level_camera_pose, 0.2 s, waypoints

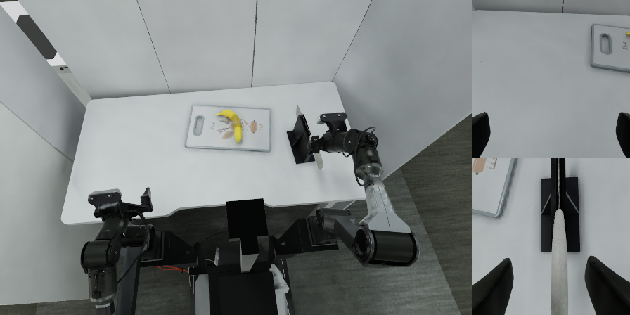R 267 744 431, -16 86 48, 98 8 18, 56. L -327 717 247, -7 56 83, 99 -4 11, 100. Camera 942, -2 89 45, 100 2 0
R567686358484586548598508518056 L418679312493556583599496511100

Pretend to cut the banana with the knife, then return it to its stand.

R568686360485586548598508517056
